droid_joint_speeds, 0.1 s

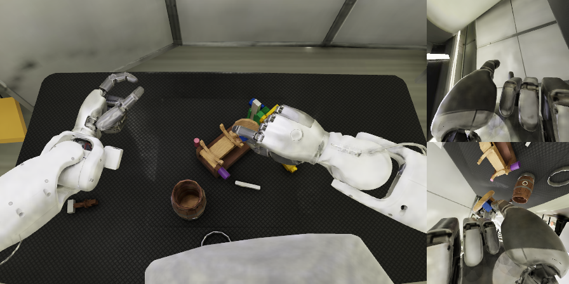R joints 83 -56 -4 110 -129 -16 1, 447 -12 232, 41 53 -74, -42 -60 -67, 13, tips -37 -86 195, -35 -104 195, -18 -77 99, 1 -78 93, 19 -85 82. L joints 65 -63 5 91 -17 -21 18, 566 227 240, 49 -87 0, 81 46 -36, 36, tips -49 76 197, -47 120 198, -21 74 101, -1 77 95, 18 83 84. Camera 176 52 786, 42 0 -91, 1 -100 0

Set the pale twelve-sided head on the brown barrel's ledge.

[0.00, 0.00, 0.00, 0.00, 0.00, 0.00, 0.00, 1.00, 0.000, 0.000, 0.000, 0.000, 0.000, 0.000, 0.000, 0.000, 0.000, 0.000, 0.000, 0.000, 0.000, 0.000, 0.000, 0.06, 0.02, -0.15, -0.25, -0.79, 0.09, 0.00, 0.59, 0.000, 0.000, 0.000, 0.000, 0.000, 0.000, 0.000, 0.000, 0.000, 0.000, 0.000, 0.000, 0.000, 0.000, 0.000]
